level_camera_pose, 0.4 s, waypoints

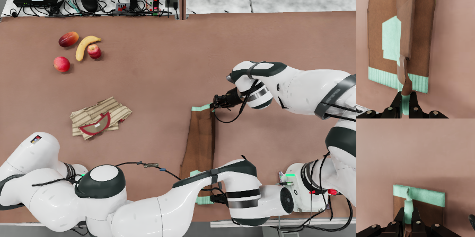R 154 965 432, -62 79 2, 79 62 -3, 12. L 132 961 4, -45 89 2, 89 45 -1, 12. Camera 1036, -2 93 36, 100 2 0
R538741358438579502579562497012 L533740251455589502589545499012

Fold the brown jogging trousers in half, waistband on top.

R538741358438579502579562497003 L533740251455589502589545499004
